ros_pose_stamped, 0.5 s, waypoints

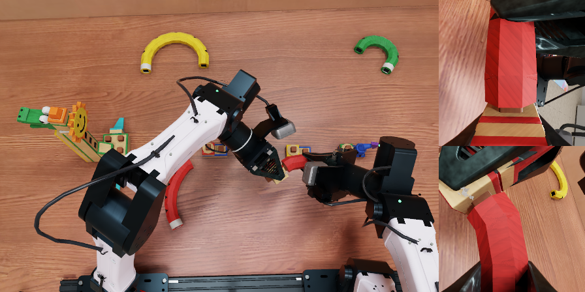R 251 -157 154, 52 68 -52, 79 -15 60, 29. L 229 -90 156, -46 -68 -57, -61 -23 76, 31. Camera 19 24 908, 34 1 -94, -2 -100 -1
right_pose: {position: {x: 0.2505, y: -0.1568, z: 0.1538}, orientation: {x: -0.578, y: -0.652, z: -0.490, w: 0.032}}
right_gripper: {position: 0.0287}
left_pose: {position: {x: 0.2292, y: -0.0898, z: 0.1559}, orientation: {x: 0.781, y: -0.417, z: -0.048, w: 0.462}}
left_gripper: {position: 0.0309}

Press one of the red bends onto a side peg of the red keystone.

right_pose: {position: {x: 0.2345, y: -0.1355, z: 0.1523}, orientation: {x: -0.552, y: -0.664, z: -0.498, w: 0.077}}
right_gripper: {position: 0.0000}
left_pose: {position: {x: 0.2374, y: -0.1002, z: 0.1756}, orientation: {x: 0.763, y: -0.435, z: -0.013, w: 0.478}}
left_gripper: {position: 0.0000}
